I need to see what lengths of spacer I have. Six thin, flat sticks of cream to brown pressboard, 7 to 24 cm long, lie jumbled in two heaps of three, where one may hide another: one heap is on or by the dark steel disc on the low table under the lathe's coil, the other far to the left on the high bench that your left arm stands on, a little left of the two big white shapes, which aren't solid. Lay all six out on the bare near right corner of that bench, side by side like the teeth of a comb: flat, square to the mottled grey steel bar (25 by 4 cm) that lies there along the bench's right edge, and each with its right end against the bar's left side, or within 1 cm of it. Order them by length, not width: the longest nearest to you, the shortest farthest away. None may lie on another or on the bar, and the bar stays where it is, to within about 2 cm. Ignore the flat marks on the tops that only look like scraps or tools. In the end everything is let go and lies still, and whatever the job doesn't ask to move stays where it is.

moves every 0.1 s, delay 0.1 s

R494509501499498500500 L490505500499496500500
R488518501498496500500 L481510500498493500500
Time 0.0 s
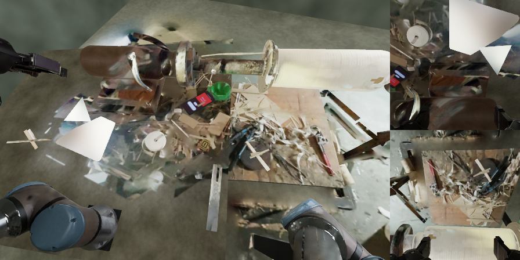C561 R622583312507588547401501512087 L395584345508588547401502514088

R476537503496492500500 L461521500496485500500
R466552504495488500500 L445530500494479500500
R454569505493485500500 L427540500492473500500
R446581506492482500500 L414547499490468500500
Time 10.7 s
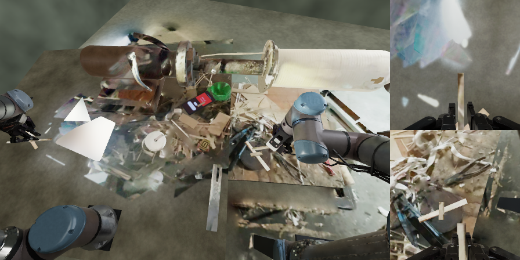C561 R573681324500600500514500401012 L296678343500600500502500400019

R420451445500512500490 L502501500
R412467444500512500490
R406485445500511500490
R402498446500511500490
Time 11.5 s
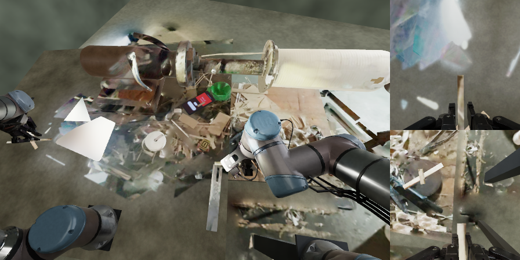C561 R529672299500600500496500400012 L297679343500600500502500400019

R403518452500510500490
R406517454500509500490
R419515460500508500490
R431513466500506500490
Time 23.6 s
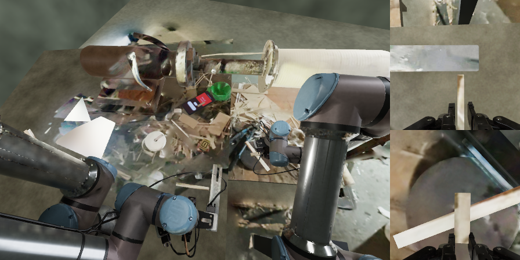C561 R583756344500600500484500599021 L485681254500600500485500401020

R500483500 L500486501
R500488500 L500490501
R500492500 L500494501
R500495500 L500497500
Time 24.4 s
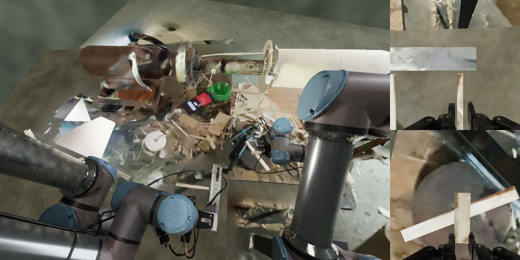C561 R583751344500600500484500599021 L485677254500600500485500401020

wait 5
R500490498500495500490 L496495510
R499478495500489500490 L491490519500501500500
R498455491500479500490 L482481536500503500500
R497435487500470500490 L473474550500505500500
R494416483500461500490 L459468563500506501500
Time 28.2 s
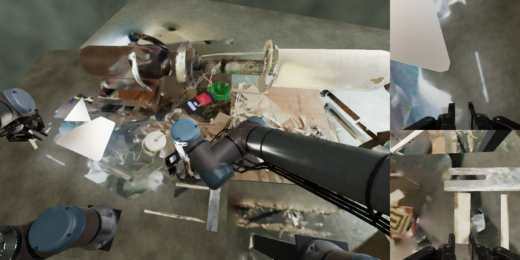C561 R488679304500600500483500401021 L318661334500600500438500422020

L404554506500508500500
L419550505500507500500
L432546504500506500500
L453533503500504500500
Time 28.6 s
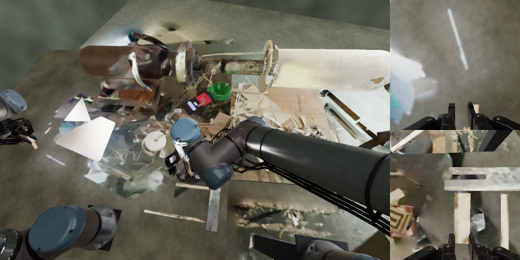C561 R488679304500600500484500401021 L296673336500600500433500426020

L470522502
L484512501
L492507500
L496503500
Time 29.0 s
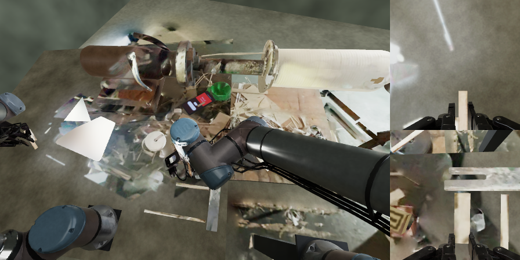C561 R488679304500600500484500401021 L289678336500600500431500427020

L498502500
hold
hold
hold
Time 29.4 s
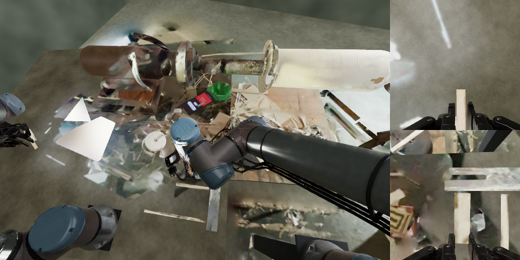C561 R488678304500600500483500401021 L289679336500600500431500427020

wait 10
R499507499 L500507500
R498514498500499500490 L499515499
R498517498 L499517500
R499518498 L499519499
R499515499 L499515499
R500512499 L499512499
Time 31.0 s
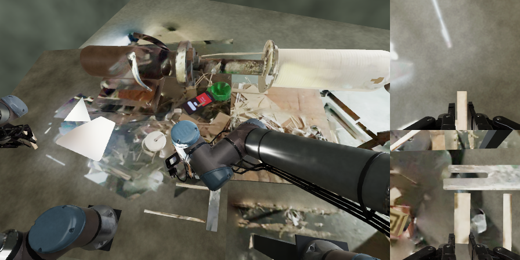C561 R487682303500600500484500401021 L289682336500600500431500427020

R500508500 L500509500
R500506500 L500507500
R500504500 L500505500
R500503500 L500504500
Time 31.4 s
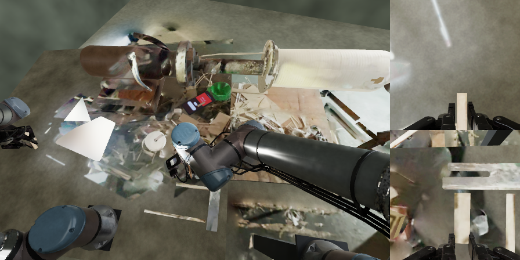C561 R487684303500600500484500401021 L289684336500600500431500427020

R500502500500500500514 L500503500
R500501500500500500510 L500502500
R500501500500500500510 L500502500500500500494
R500500500500500499510 L500501500500500500494
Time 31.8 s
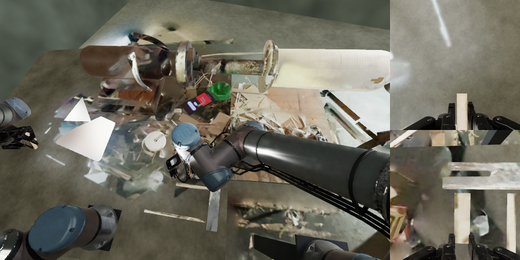C561 R487685303500600500484500401022 L289685336500600500431500427020

R500500500500500499508 L500501500500500500480
R500499500 L500500500500500500481
R500495500 L500497500500500500485
R500492500 L500495500500500500486
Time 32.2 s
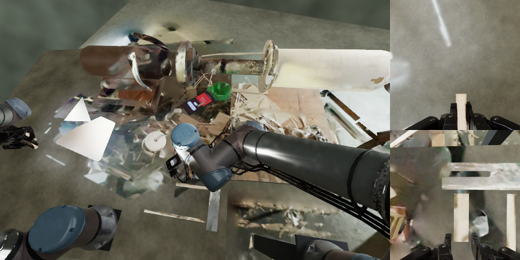C561 R487685303500600500484500401030 L289685336500600500431500427014

R500487500 L500489500500500500487
R500481501 L500483500
R500480501 L499478501
R499479501 L499476501
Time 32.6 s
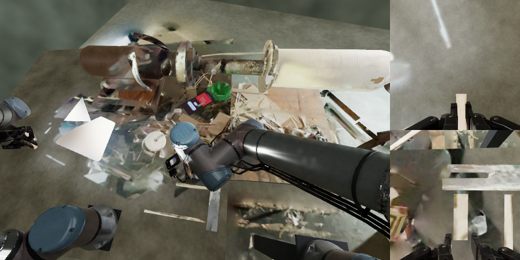C561 R488682303501600500484500401030 L289683336500600500431500427014

R499484501 L499481501
R499489501 L499486501
R500493500 L499491501
R500496500 L499494501
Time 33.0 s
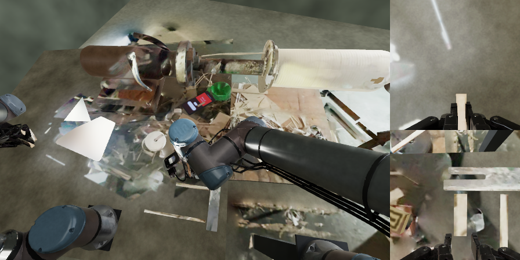C561 R487679303501600500484500401030 L289679336500600500431500427014

R500497500 L499496501
L499498501
hold
hold
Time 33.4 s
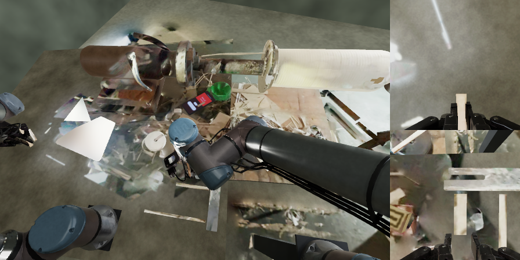C561 R487678303501600500484500401030 L289678336500600500431500427014

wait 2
R510496503500501500500 L509495499
R519490506500503500500 L518488498500499500490
R539483511500506500500 L536476496500497500490
R555477515500509500500 L552466494499495499490
R574476520500512500500 L570458493499494499490
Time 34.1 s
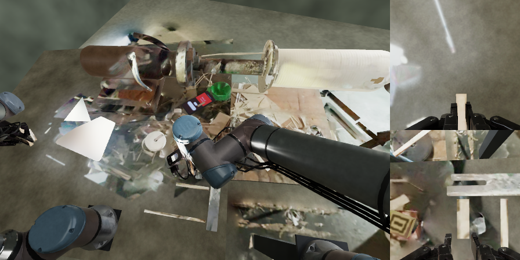C561 R493675305500600500481500402030 L294674336499600500432500427014

R588476524500514500500 L583453491499493499490
R598480526500515500500 L594453491500492500490
R605484527499516500500 L601455490500491500490
R608489528499517500500 L607461490500491500490
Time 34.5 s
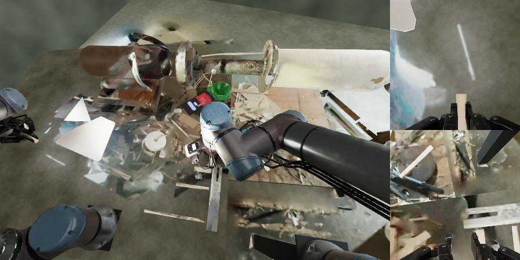C561 R514669311500600500470500405030 L314662335500600500437500423014

R609494528499517500500 L610466489500491500490
R608507529500518500500 L612473489500491500490
R606518530500519500500 L613479489500491499490
R597538531500520500500 L614486489500491499490
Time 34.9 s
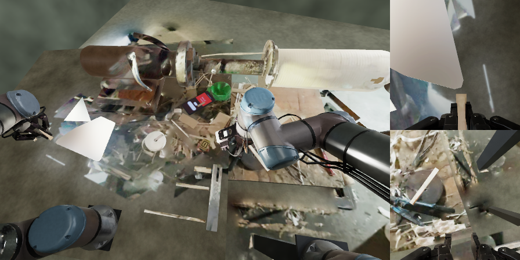C561 R540668318500600500456500410030 L340654332499600500443500418014

R589554531500521500500 L615491488499492499490
R574573529500520500500 L615495486499492500490
R561586527500520500500 L615498483499492500490
R548596525500519500500 L614501480499491500490
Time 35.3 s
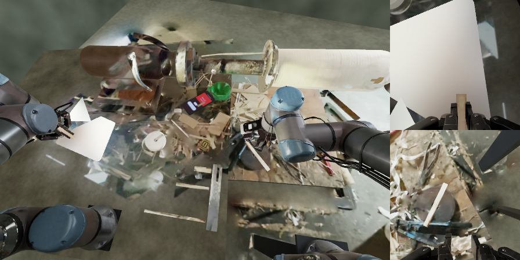C561 R561682326500600500441500419030 L368651330500600500449500414014

R539603523499518500500 L613503476500491500490
R531607521499518500500 L612506472500491500490
R526610520499517500500 L611508468500491500490
R521611520500517500500 L610510464499491500490
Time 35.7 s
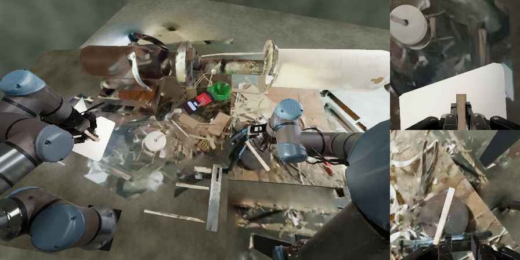C561 R570707332500600500430500429030 L396652325500600501455500411014

R518612520500517500500 L609512461499491500490
R514609519500516500500 L607514457499492500490
R511605517500516500500 L606515455499492500490
R508591514500514500500 L606516454500492500490
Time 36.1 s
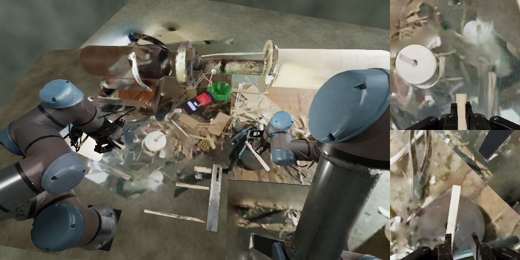C561 R574733337500600500420500439030 L422655316500600500462500408014

R505579512500512500500 L605517453500491500490
R503555508500508500500 L605518452500491500490
R502536504500505500500 L604518452500491500490
R501520502 L604520451500491500490
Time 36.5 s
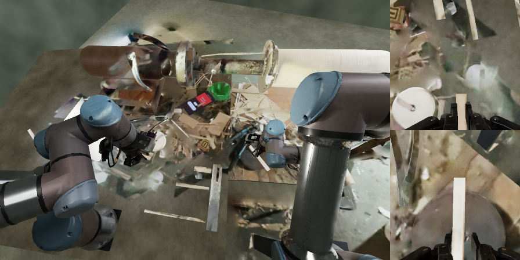C561 R575750340500600500415500447030 L447659305500600500468500405014

R501510500 L603520450500491500490
R500505500 L599527446500491500490
R500503500 L595532442500491500490
L586538439500492500490
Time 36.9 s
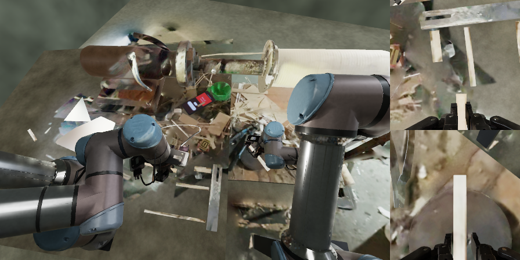C561 R575752340500600500415500448030 L472664293500600500476500403014

L577543438500492500490
L562541444500493501490
L549539450500494501490
L532528465500496501490
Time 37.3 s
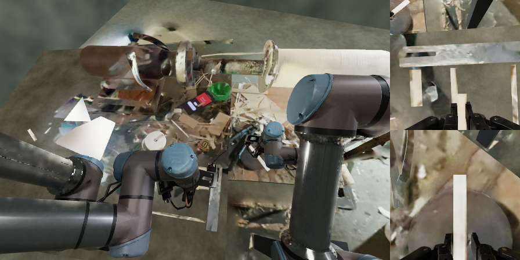C561 R575753340500600500415500448030 L489673278500600500482500402014

L519519477
L510511487
L505506493
L502503497
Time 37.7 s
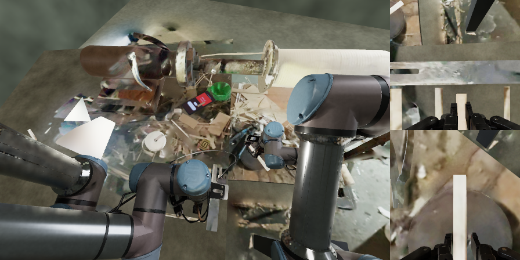C561 R575753340500600500415500448030 L494678273500600500484499401014

L501501498
hold
hold
hold
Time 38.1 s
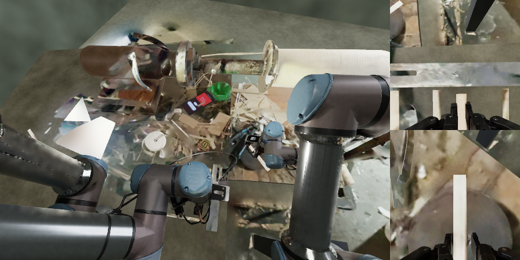C561 R575752340500600500415500448030 L494678272500600500484499401014

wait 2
R501507500 L500507501
R502515501 L500514501500499500490
R502518501 L500517501
R502519501 L499518501
R501516501 L499514501
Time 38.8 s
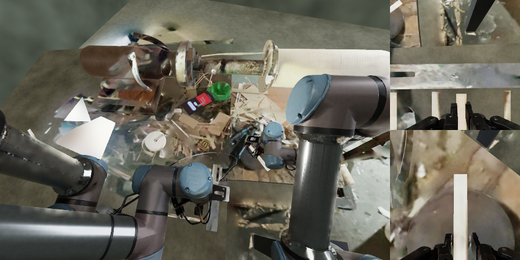C561 R576755341500600500415500448030 L495681272500600500484500401014

R501512500 L499511501
R501509500 L499508501
R501507500 L499506501
R501505500 L499505501
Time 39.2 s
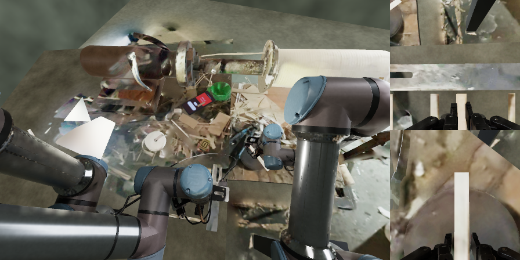C561 R576758341500600500415500448030 L495683272500600500485500401014

R500504500 L499503501
R500503500 L498503501500500500514
R500502500 L498502500500500500510
R500502500500501500491 L498501500500500500510
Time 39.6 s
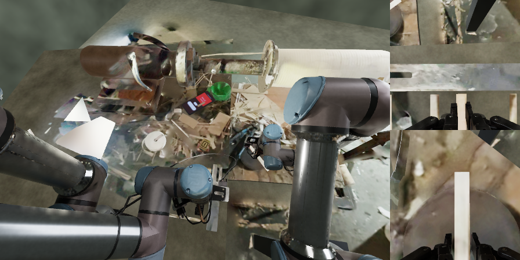C561 R576758341500600500415500448030 L495684272500600500485500401014

R500501500500501500491 L499501500500500500510
R500500500500501500470
R500500500500500500470 L500499500
R500497500500500500476 L500496500
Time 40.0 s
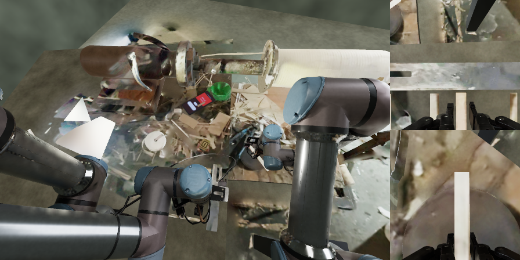C561 R576759341500600500414500448022 L494684272500600500485500401023

R500495500500500500478 L500493500
R500489500500500500479 L500487500
R500483500500500500479 L501482500
R500479500 L502480500
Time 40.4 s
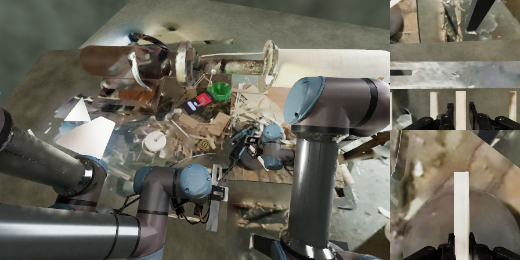C561 R576757341500600500414500448021 L494682272499600500485499401023

R500478500 L502479500
R500482500 L502484500
R500487500 L501488500
R500492500 L501493500
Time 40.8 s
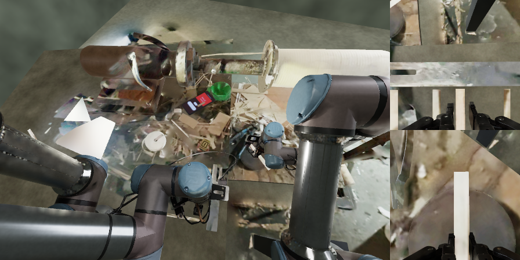C561 R576753341500600500414500448021 L494678272499600500485499401023

R500495500 L501496500
R500497500 L501497500
L502498500
L502498500
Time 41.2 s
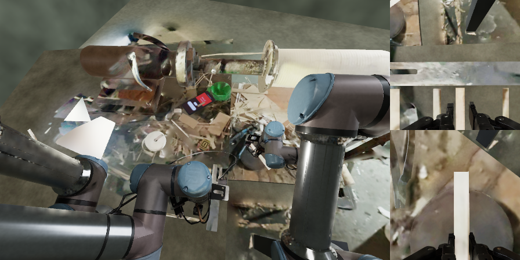C561 R576752341500600500414500448021 L494678272500600500485500401023

L501498500
hold
hold
hold
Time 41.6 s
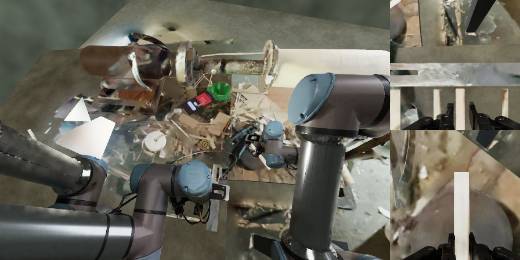C561 R576752341500600500414500448021 L494677272500600500485500401023

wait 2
R500490496500498500490 L493495508
R499478493500497500490 L487488516500502500500
R498456486500494500490 L472478531500503500500
R496437480500492500490 L459469543500505500500
R493418473500489500490 L441464553500506500500
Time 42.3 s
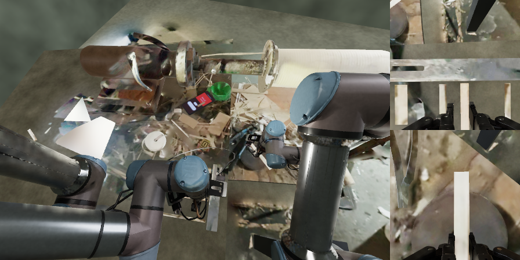C561 R575745339500600500416500446021 L491673277500600500483500401023

R490405467500487500490 L427461558500508500500
R485397462500486500490 L413464558500508500500
R482392459500485500490 L403469556500509500500
R478391457499485500490 L395474552500509500500
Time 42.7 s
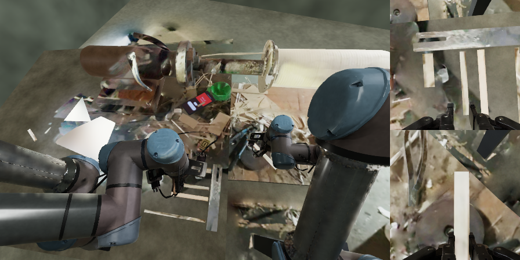C561 R573722331500600500422500437021 L473664292500600500477500403023

R476391455499484500490 L391479549500509500500
R471393453500484500490 L389482547500509500500
R467394451500484500490 L388484545500509500500
R457401448500483500490 L387485544500509500500
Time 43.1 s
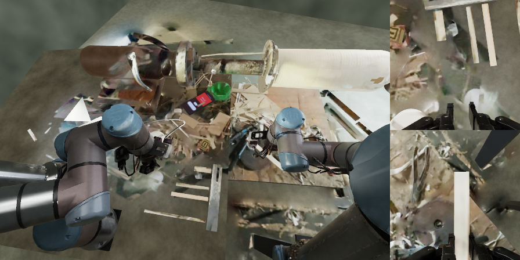C561 R567696321500600500431500427021 L447658305500600500469500405023

R448408445500482500490 L387485542500508501500
R435423441500482500490 L386486541500508501500
R424435439500482500490 L385487539500508501500
R414453439500482500490 L385488538500509500500
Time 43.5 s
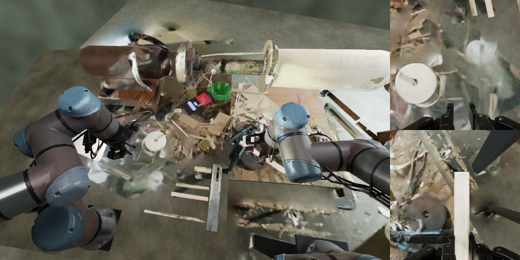C561 R553675308500600500443500418021 L420655316500600500463500407023

R406468439500483500490 L384490537500509500500
R401483440500483500490 L383492534500509500500
R397494440500484500490 L382494533499509500500
R395501441500484500490 L381496530500509500500
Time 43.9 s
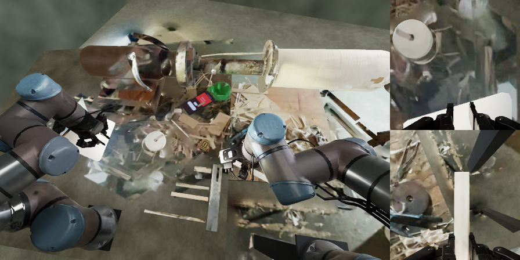C561 R530667294500600500456500410021 L393652326500600500456500410023

R394505441500484500490 L380498528500509500500
R393508442500484500490 L380500526500509500500
R393510443500484500490 L379502524500509500500
R396517447500485500490 L378505522500509500500
